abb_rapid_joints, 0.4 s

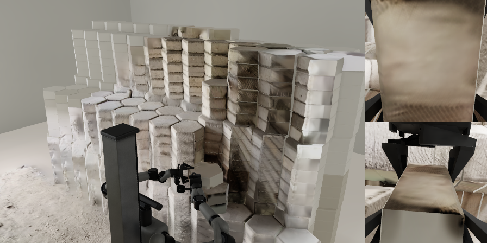R joints 41 127 108 -138 45 19 -6, 456 31 731, 70 72 -4, -2 8 100, 75. L joints 36 115 80 -124 33 -20 -6, 509 87 731, 59 -81 2, 2 -1 -100, 73. Torso joints 58. Base. Camera -924 -1055 1740, 71 61 -34, 65 -76 0
T_ROB_R: MoveAbsJ [41.0,127.3,108.5,-138.0,45.4,19.2,-6.1], vmax, fine, tool0;
T_ROB_R: g_MoveTo 74.8;
T_ROB_L: MoveAbsJ [35.7,114.9,80.4,-124.2,33.5,-19.6,-5.6], vmax, fine, tool0;
T_ROB_L: g_MoveTo 73.3;
Set_torso [58.4];
Set_base [0.0,0.0,0.0];

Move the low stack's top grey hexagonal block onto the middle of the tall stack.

T_ROB_R: MoveAbsJ [38.8,127.2,109.9,-135.4,48.5,18.5,-8.9], vmax, fine, tool0;
T_ROB_R: g_MoveTo 32.5;
T_ROB_L: MoveAbsJ [32.7,114.9,81.0,-122.6,37.3,-19.7,-9.9], vmax, fine, tool0;
T_ROB_L: g_MoveTo 31.7;
